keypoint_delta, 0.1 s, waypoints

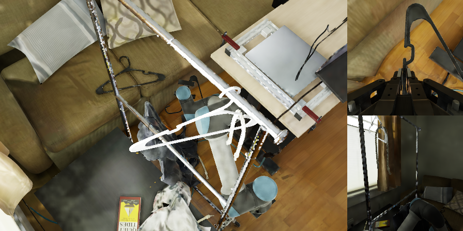R 71 2031 1140, 7 89 44, 98 2 -20, 7. Camera 1963, 0 90 44, 100 0 0

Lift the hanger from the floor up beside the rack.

R499383473502501497489499505
